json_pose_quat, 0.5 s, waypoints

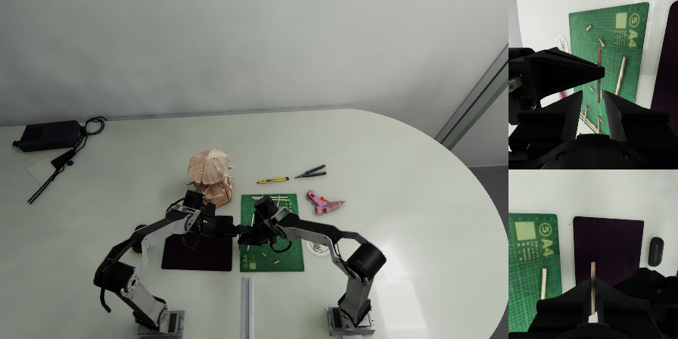R 234 40 83, 0 70 -71, 0 71 70, 3. L 259 55 98, -1 -80 -59, 1 59 -80, 26. Camera -106 -19 1015, 56 0 -83, -2 -100 -2
{"right": {"position": [0.234, 0.040, 0.083], "rotation": [0.002, 0.000, -0.926, -0.379], "gripper": 0.003}, "left": {"position": [0.259, 0.055, 0.098], "rotation": [0.002, -0.007, -0.893, 0.451], "gripper": 0.026}}

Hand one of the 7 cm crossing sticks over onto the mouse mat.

{"right": {"position": [0.231, 0.041, 0.083], "rotation": [0.002, -0.008, -0.924, -0.382], "gripper": 0.000}, "left": {"position": [0.258, 0.044, 0.087], "rotation": [0.004, -0.006, -0.896, 0.444]}}
